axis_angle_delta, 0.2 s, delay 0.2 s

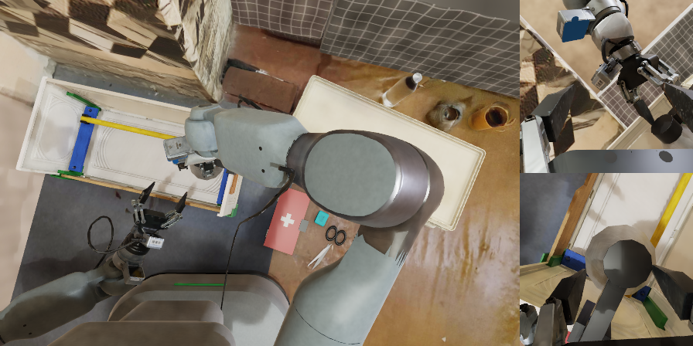R 412 -19 302, -7 25 -97, 96 27 0, 69. L 327 37 415, 79 -55 27, -26 -70 -67, 88. Camera 303 -199 1137, 9 2 -100, 0 -100 -2

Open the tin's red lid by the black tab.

right position: 0.2 -0.2 1.4; rotation: 0.52 -0.82 -0.25 0.6; gripper: 6.9
left position: 0.0 0.0 0.0; rotation: -0.61 0.51 -0.61 0.1
